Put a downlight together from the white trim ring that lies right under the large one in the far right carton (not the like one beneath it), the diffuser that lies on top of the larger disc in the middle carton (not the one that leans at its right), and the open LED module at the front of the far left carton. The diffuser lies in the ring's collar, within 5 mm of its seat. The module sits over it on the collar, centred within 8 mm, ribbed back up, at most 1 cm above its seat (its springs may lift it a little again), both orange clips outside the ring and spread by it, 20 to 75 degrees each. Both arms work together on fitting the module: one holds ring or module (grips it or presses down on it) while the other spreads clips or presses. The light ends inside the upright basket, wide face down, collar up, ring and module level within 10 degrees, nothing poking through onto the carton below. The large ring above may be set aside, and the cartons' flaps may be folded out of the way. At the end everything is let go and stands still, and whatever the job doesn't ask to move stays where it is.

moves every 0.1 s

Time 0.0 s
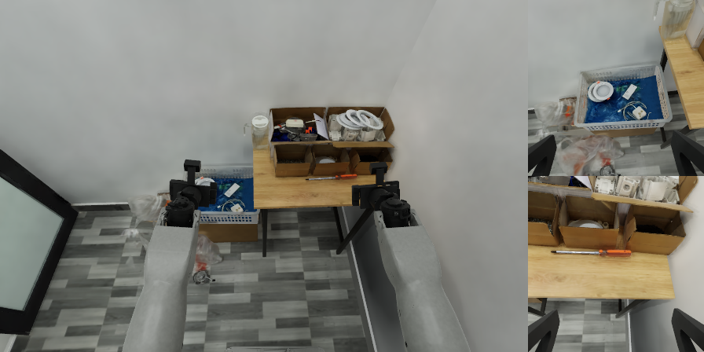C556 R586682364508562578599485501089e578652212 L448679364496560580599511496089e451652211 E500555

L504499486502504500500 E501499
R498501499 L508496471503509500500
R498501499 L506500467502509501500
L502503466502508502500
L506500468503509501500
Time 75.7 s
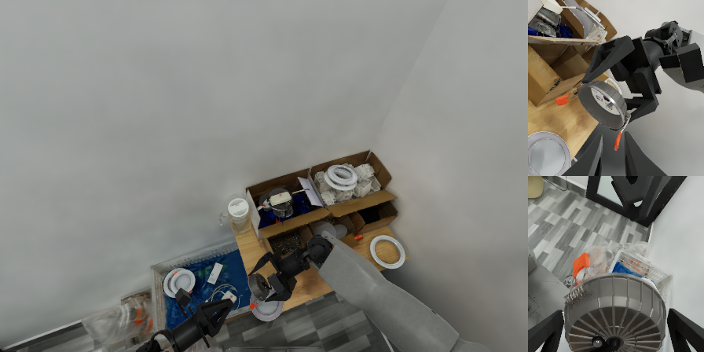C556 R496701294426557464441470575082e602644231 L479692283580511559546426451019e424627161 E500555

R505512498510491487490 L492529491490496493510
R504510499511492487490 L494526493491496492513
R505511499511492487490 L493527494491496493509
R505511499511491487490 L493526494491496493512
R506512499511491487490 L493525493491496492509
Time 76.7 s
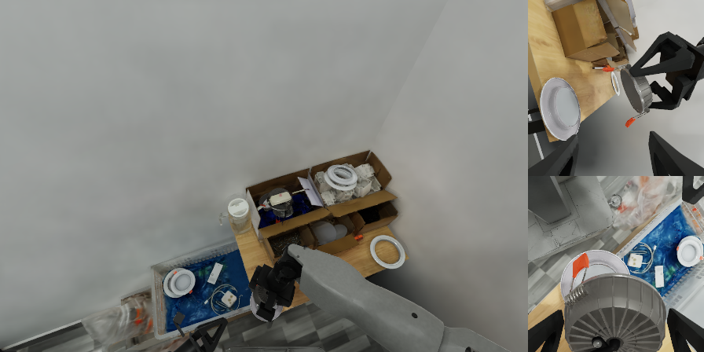C556 R502716291472593478410482539082e602642238 L473718275575508565525405483054e433634167 E500555

R502511501513491489490 L505528503492502492500
R501511502513491490490 L508525506493505493500
R498510502513490491490 L509523509493506493500
R498511502511491489490 L509521511493507493500
R499511503509492487490 L509520511494508494500
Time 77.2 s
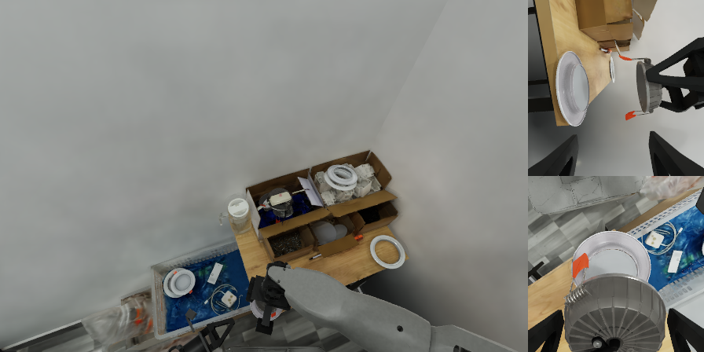C556 R504722290494600495402495520082e600642240 L478730276582505557510401495054e434640180 E500555

R497506504506496492490 L505512509497505497500
R495507504503499497490 L502508507498503499500
R499512504 L502506503498502498500
R501514504 L502508501497502499500
R500512501501499499490 L503506501498502499500
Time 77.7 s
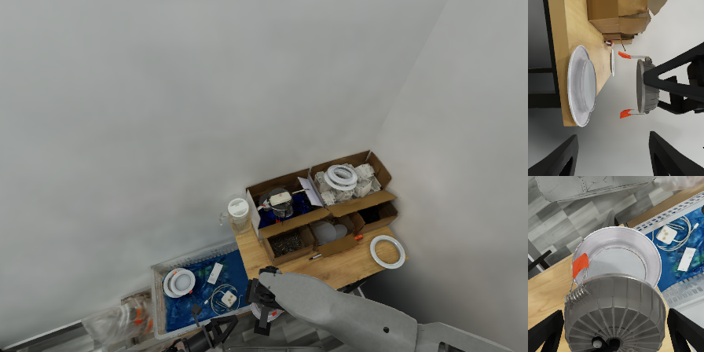C556 R504727291500600499402500518082e596643242 L480735278585505552506400499054e435643188 E500555

R498509501 L502504502498502499500
R497507501 L502504503
R498506502501499499490 L503504502499502499500
R499507502 L503504501
R497507501 L503504501499502499500
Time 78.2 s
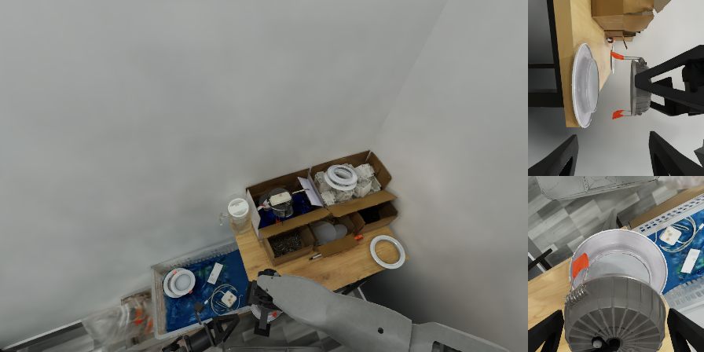C556 R504731291501600499402501518082e594643242 L481736279586504550504400501054e436644191 E500555

R497504501 L502502501
R498501502
R498499502
R498499502
R498499501
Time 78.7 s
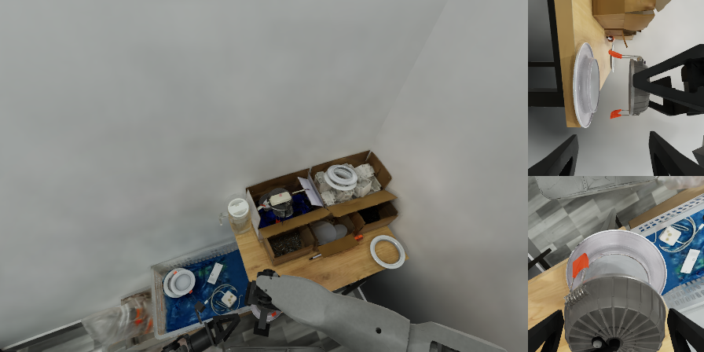C556 R503732291501600500401501517082e593644242 L481737279587504550504400502054e436645193 E500555

hold
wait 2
L507509505500500500493
L515519509499500501493
L522522514500499501488
L523517516501499500493
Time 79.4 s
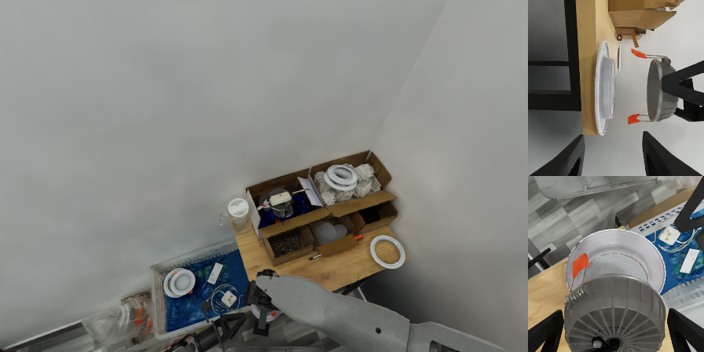C556 R503732291501600500401501517082e593644242 L487744281587505549504400503042e441647200 E500555

L514510512
L510506509
L509505508
L508506506500500500480
L507504506500500500480
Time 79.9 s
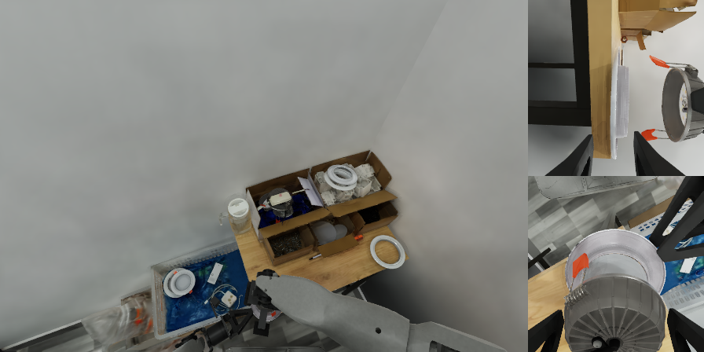C556 R503732291501600500401501517082e593644242 L492747285587505549504400503025e446649207 E500555

R500501500 L507500506501500500469
L503500503501499500481
R500505500 L499501500500500500493
R501509501 L498502499
R501510501 L498501500
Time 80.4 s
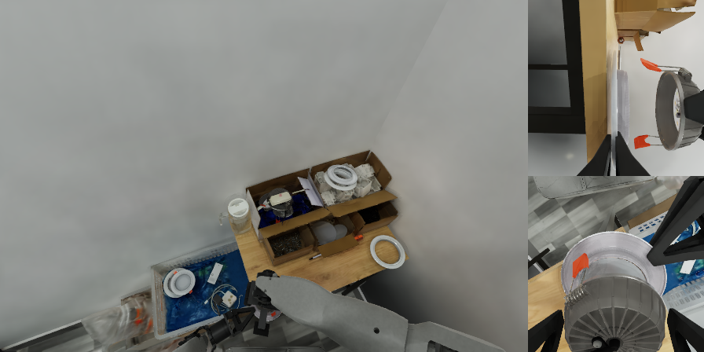C556 R503734291501600500401501517082e593644242 L494747286587503550502400502003e448649209 E500555

R501505500
R500504500
R500506501
R499508501
R500507501501500499490
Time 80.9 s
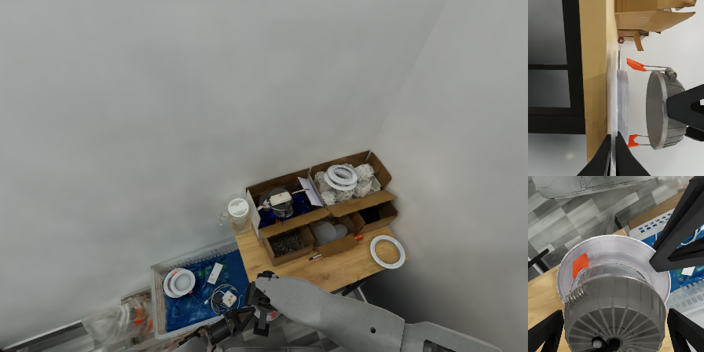C556 R503737291501600500401501517082e591644242 L494747286587503550503400502003e448649209 E500555

R500503500
R500501500
hold
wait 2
R504502499
R507503499499501501490
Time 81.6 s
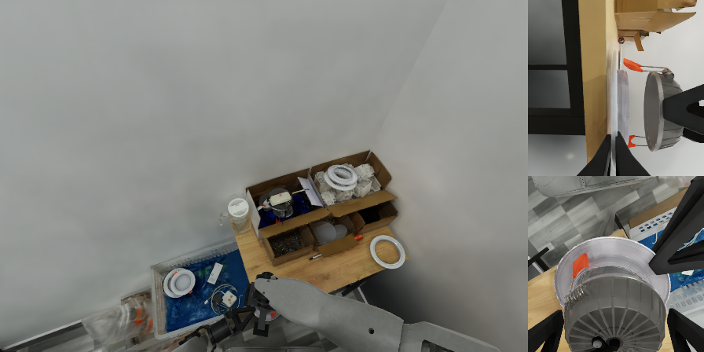C556 R503738291501600501401501517082e591644242 L494747287587504550503400502003e448649209 E500555

R508504496
R508505493
R510506491
R508506490
R507507492502500500490
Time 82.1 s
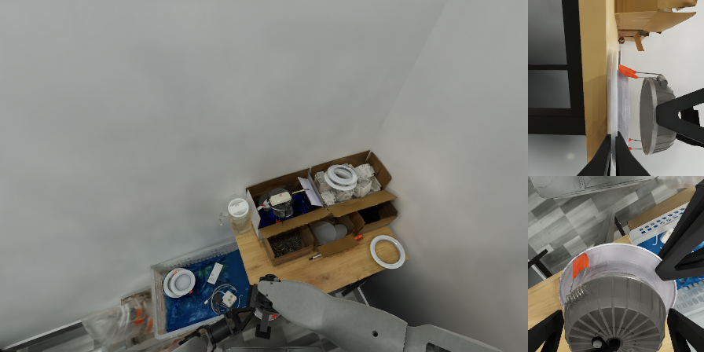C556 R504739290500600502401499517082e593644241 L494747287587504550503400502003e448649209 E500555

R507509491503500501490
R505509494502500502490
R505510495501500501490
R505510494501500500490
R505510495
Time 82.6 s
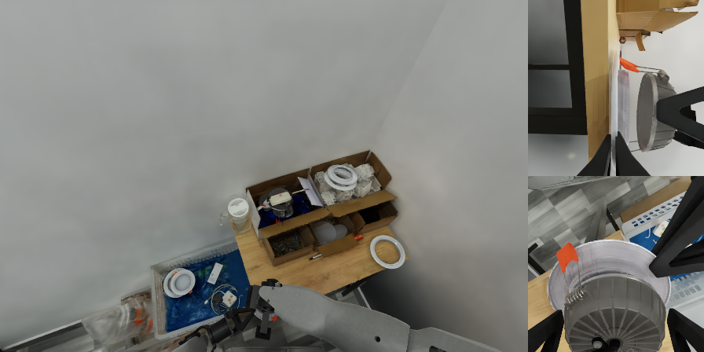C556 R503740290496600507402495517082e594644240 L494747287587504549503400503003e448649209 E500555

R504508498
R502505503
R501503502
hold
hold
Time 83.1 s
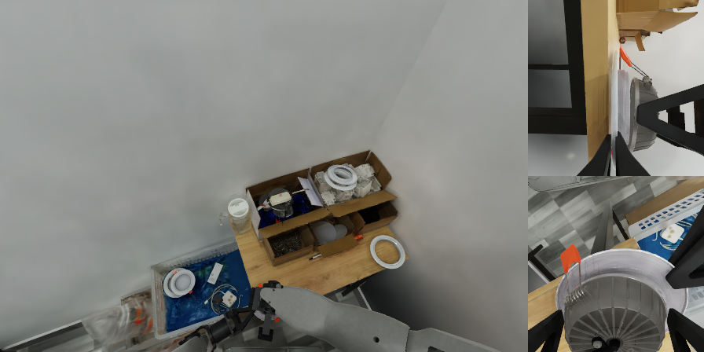C556 R505743290498600506401497517082e594644240 L494747287587504549503400503003e448649209 E500555

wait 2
R498500501
R497500503
R496500504501500501490
R496500505
R498500502
hold
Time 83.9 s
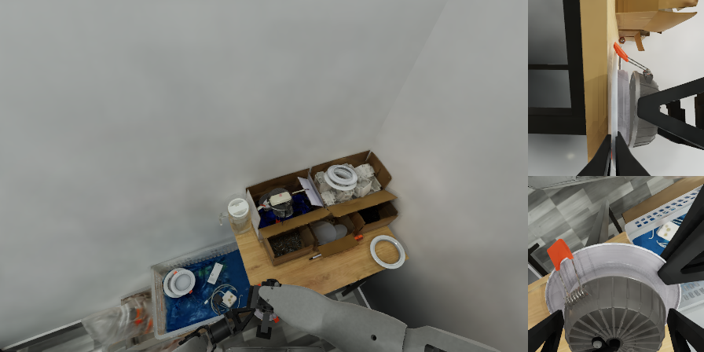C556 R504743291497600507401496517082e592644240 L494747287587504549503400503003e448649209 E500555

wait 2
R500501500
R500503500
R500503501
R500503501499500499490
R500503501498500499490
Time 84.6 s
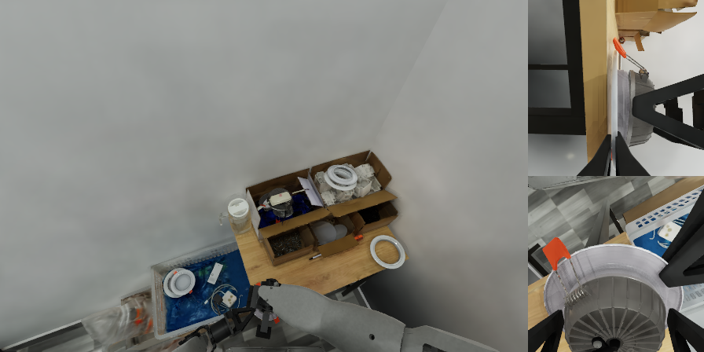C556 R504744292498600506401497517082e591644241 L494747287587504550503400502003e448649209 E500555

R499503502497500499490
R500504501497500499490
R500505500497500499490
R500504500
R501503501
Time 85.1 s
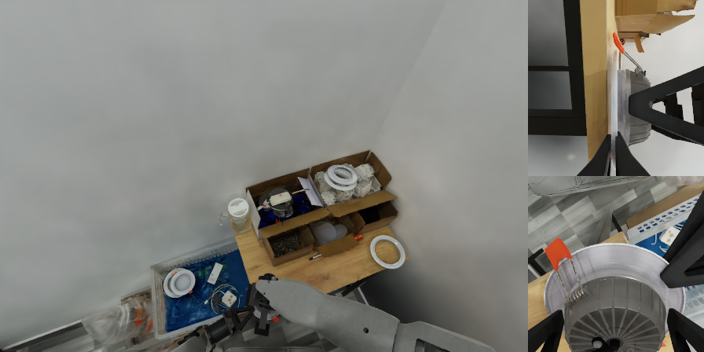C556 R503744292499600501401499517082e589644242 L493747287587504550503400502003e447649209 E500555

R502503501
R503503501
R502503501
R502503501
R502503500
R503502500
R503502501
R503502501
R501502501
R502502500
R502502500
R503502500
R502502501
R502502501
R502501501
R502502500
R502502500501500499514
R502501500
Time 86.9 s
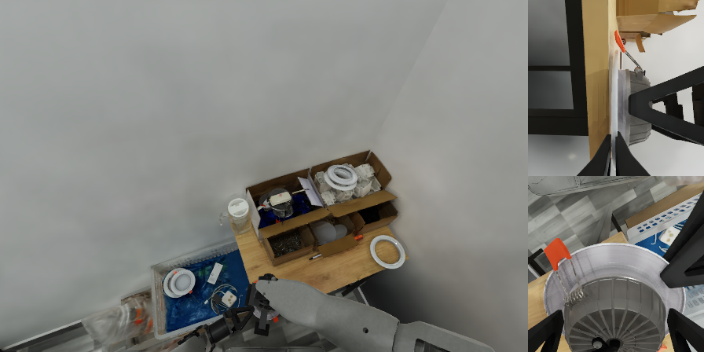C556 R503745292499600502401499517085e589644242 L493747287587504549503400502003e447649209 E500555

R502501501
L497501502
R499499499 L497501502
L497500502
L498501501
R500490499 L498501500
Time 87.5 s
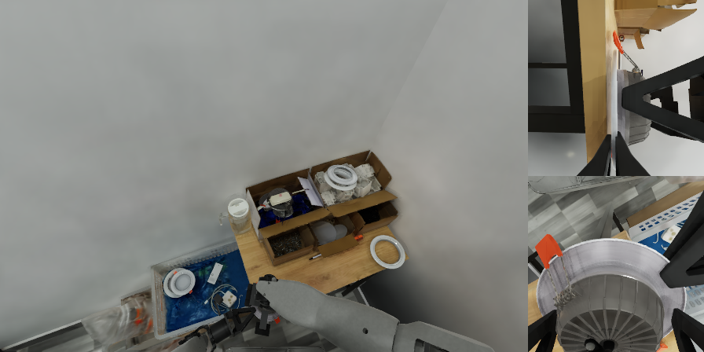C556 R504745292500600502401500517089e589644242 L494747286587504549503400502003e447649209 E500555

R500482500
R499473501
R504470503
R512468505 L496494499
R515468507 L492487498
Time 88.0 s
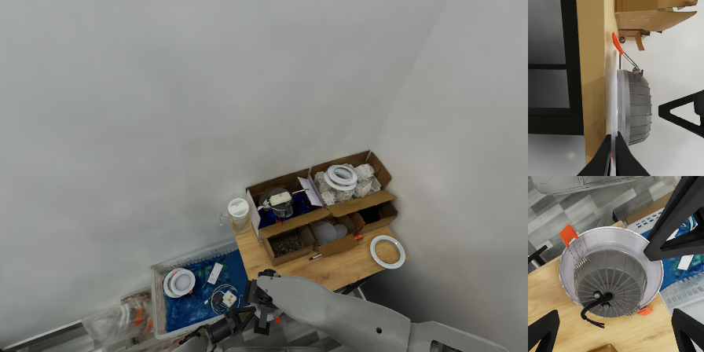C556 R504731292500600502401499517089e595643242 L494746287587505549504400503003e447649207 E500555

R516472508 L491485495
R516474509 L477490494501499500497
R516472509 L467494495
R517471509 L461495496500498500497
R512482507 L473495499
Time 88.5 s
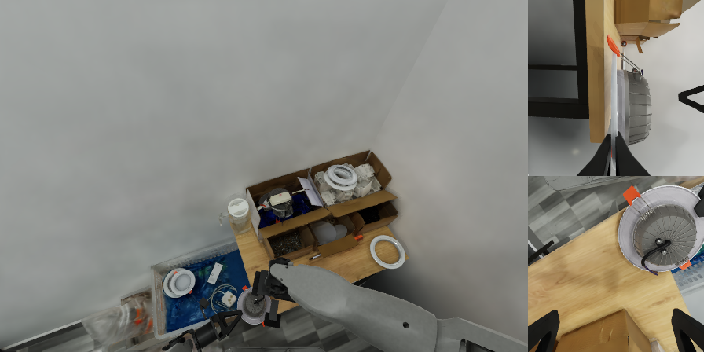C556 R511717296499600502401499517089e603640243 L481744284586508551507400504003e440647201 E500555

R507494504 L475497502501499500497
L472499501
L468500501500499500497
L466505511500498502497
L465510518499498503497
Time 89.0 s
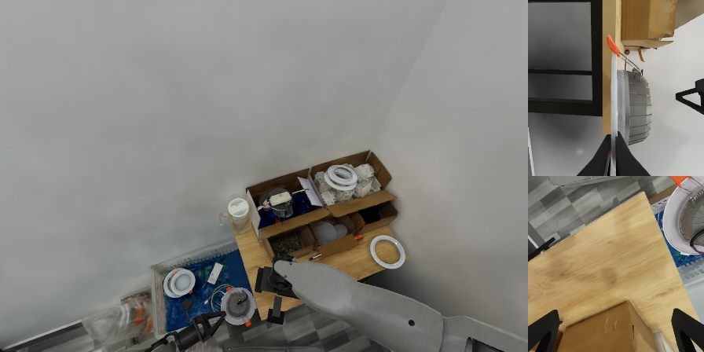C556 R512716298500600503402499517089e605639244 L467747283584511553509401507003e435646205 E500555

L474510520499498503497
L484508527501498501497
L489512531500498501497
L490516536499498502497
L493514541500498502497e515507562
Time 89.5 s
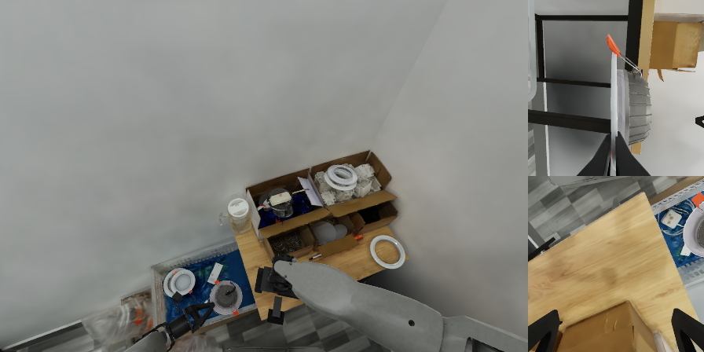C556 R512716297500600503401500517089e605640244 L457756292581519555515402512003e437647224 E500555

L492516544500497502497e509514547
R498502501 L491518545500497502497
R500504502 L495512529
R503503501 L494515524500498500497
R502498501 L493518527499498501497
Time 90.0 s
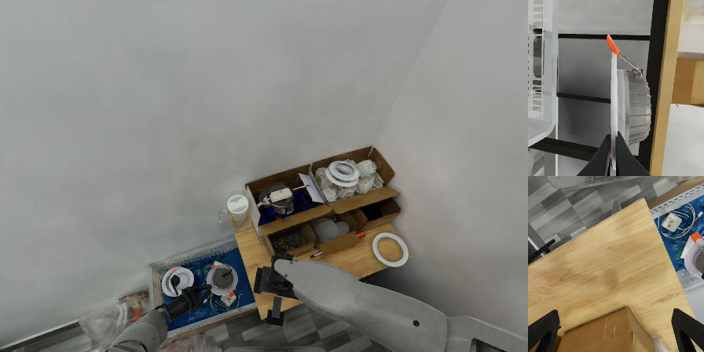C556 R513712290500600502402500518089e606641237 L453759301578525557520403515004e440647236 E500555

R500498502 L493520534499498502497
R498499501 L495513527
Re507516510 L495514527501499500497e502516522
R501497498e509517512 L494520527500498501497e502518522
R502497504 L496526531499498502497
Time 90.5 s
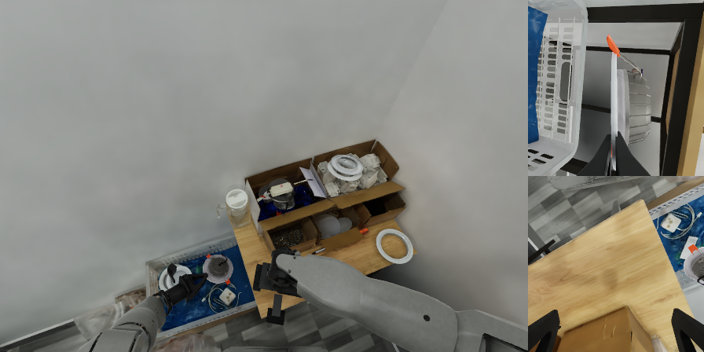C556 R513703290500600502401499517089e610641240 L450761312574532559525405520003e441646243 E500555

R501499503 L502526530499497502497
R499500496 L503518521502500498497
R499499496e509518517 L502520518502500497497e500527504
R500498499e510517521 L500524515500500499497
R503495506 L503529514499499502497
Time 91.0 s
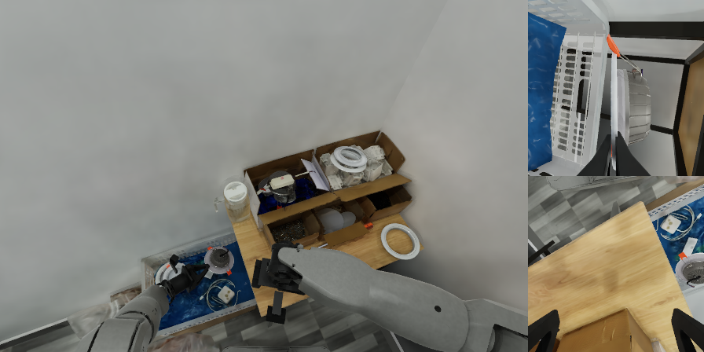C556 R510691292500600502401499517089e610637248 L447759320572536559527407524003e439643249 E500555

R502495505 L502517513502500499497
R498498494 L503520514503500498497
R498499491e510512525 L504521512
R500497498e512510531 L507528511500500500497
R504494508 L506519510502501498497
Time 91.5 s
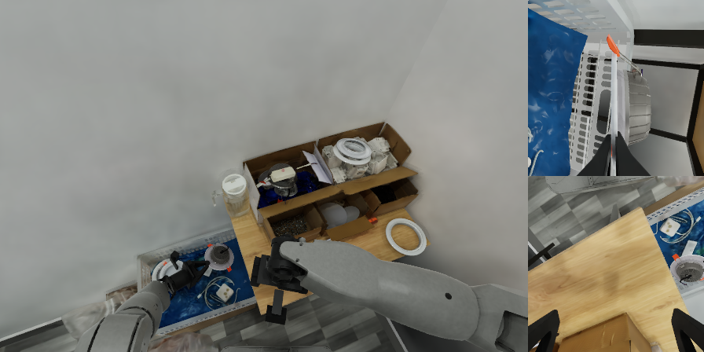C556 R508678290499600501401499517089e610629254 L446756324571538559529407524003e437640251 E500555

R504493510 L507522510502501498497
R501497501e507509525 L506525509
R500499495e508507530 L508530509500499501497
R502496502e509502531 L508520508502500498497
R503492510 L509522510502501497497e503527500
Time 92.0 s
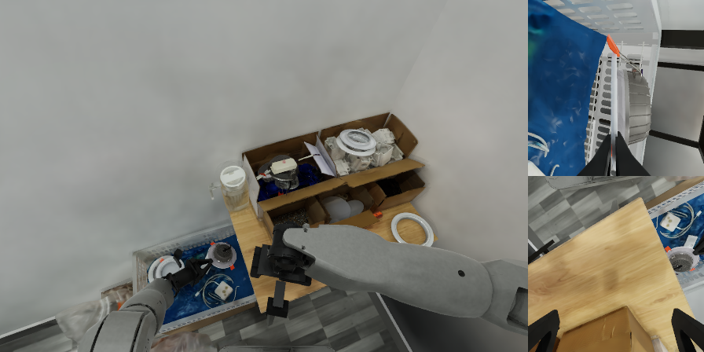C555 R511663298499600503402499518089e616619270 L452754331571539559530408525003e442637257 E500555

R502494504 L506524510e502529500
R501498496e506507526 L507529509501501499497
R501500495e507502531 L507528509
R503495501e507497532 L507521510
R503491507 L508517509503500497497
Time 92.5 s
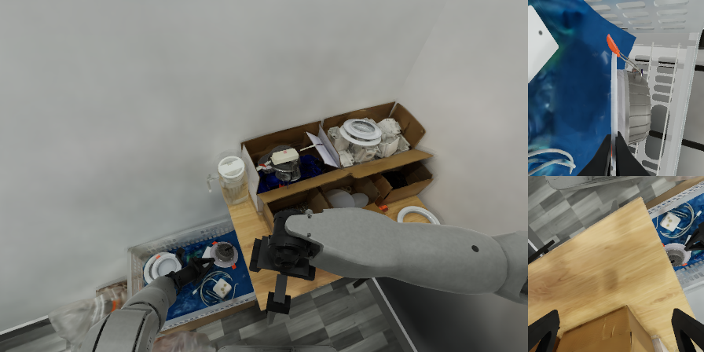C555 R510656294499600503402499518089e616614276 L452760328570541558531409526003e441641254 E500555

R502496502 L507514509502500498497
R502500494e504493520 L507512508
R502498494e506482523 L506506508
R503492501e506478525 L505504507e501511499
R503488507 L504503506
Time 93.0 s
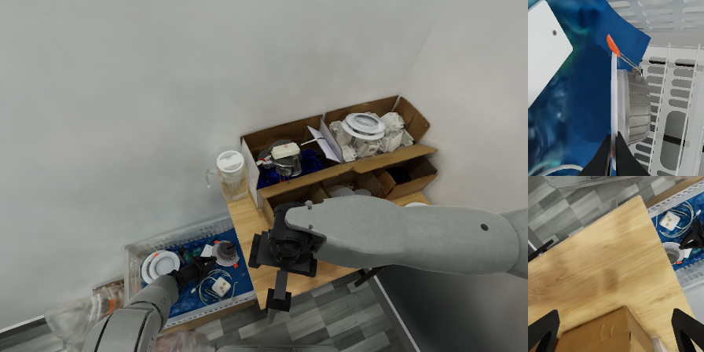C556 R512654293499600503402498517089e621608283 L456762328570541559531409526003e445644252 E500555

R503493500 L504504506502500498497
R503498493e503485516 L505505504
R503497493e504479520 L505505504
R503492500e503477520 L505505503
R501491505 L503504503
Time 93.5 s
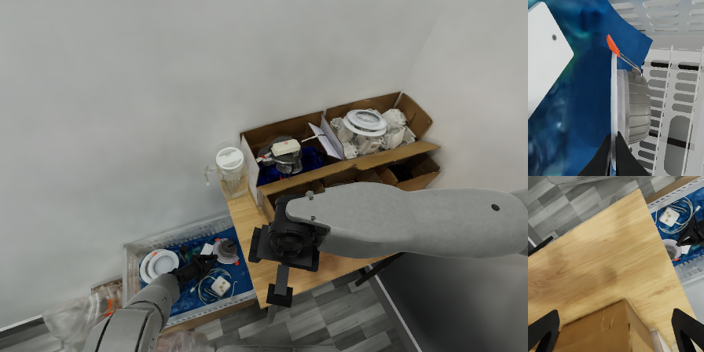C556 R509645294499600504402498518089e618596288 L454757329571538559530408525004e442641252 E500555

R502500497 L502502502
R503505491 L502501501
R501501496
hold
R499498502
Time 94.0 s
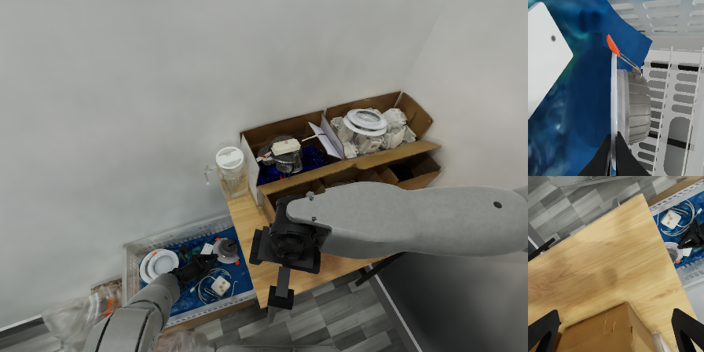C556 R510645292500600503402499518089e618594288 L454756329571538559529408524004e442640252 E500555

hold
hold
R500502499
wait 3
L500501501500500500514
L500501500500500500511
L500501500501500500509
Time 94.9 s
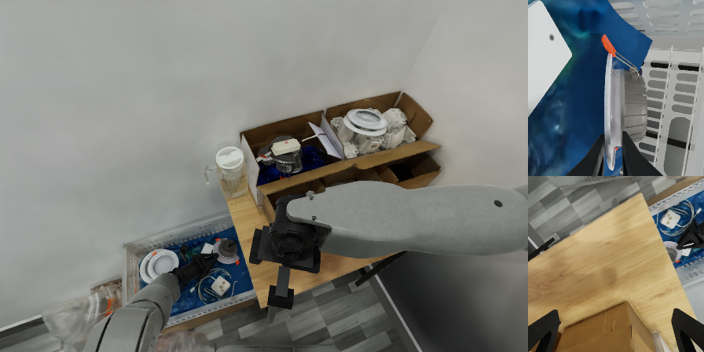C556 R510645292500600503402499518089e618594289 L455756329571538559529408524013e442640253 E500555

hold
hold
hold
L500501500500500500515
L500501500500500500515
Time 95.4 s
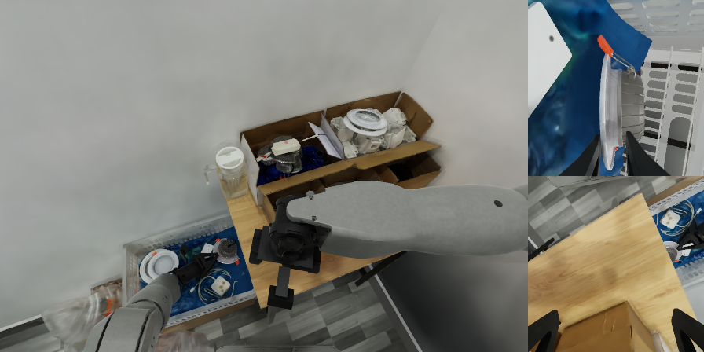C556 R510645292500600503402499518089e618594289 L455756329571538559529408524023e442640253 E500555

L500501500500500500509
hold
hold
hold
L500501500500500500516
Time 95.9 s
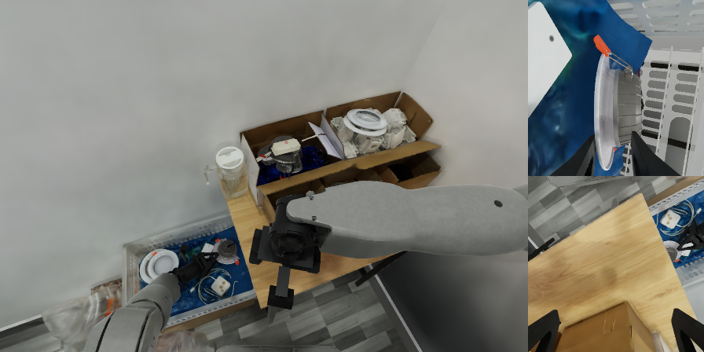C556 R510645292500600503402499518089e618594289 L455756329571538559529408524030e442640253 E500555

L500501500500500500516
L500501500500500500509
hold
hold
hold
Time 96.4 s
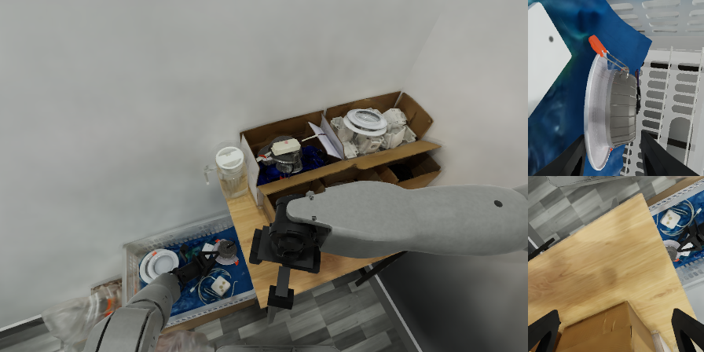C556 R510645292500600503402499518089e618594289 L455756330571538559530408524042e442640253 E500555

L499501500500500500515
L499502500500500500515
L500502499500500500509
hold
hold
